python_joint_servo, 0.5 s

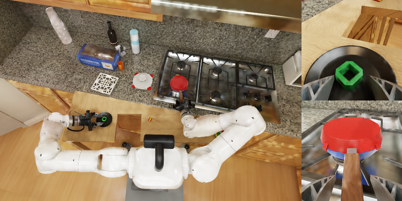R joints -145 44 111 -139 103 -36 -61, 470 -167 50, 91 7 -41, 8 -100 0, 46. L joints 74 10 -36 -75 -72 -32 -76, 310 387 6, 26 -79 -55, -95 -32 0, 44. Camera -111 20 1102, 47 3 -88, 3 -100 -1
right.servo_j([-2.535, 0.763, 1.931, -2.421, 1.793, -0.636, -1.060])
right.gripper.move(0.046)
left.servo_j([1.291, 0.174, -0.627, -1.315, -1.249, -0.558, -1.320])
left.gripper.move(0.044)

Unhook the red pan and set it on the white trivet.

left.servo_j([1.279, 0.187, -0.625, -1.249, -1.300, -0.575, -1.403])
left.gripper.move(0.046)
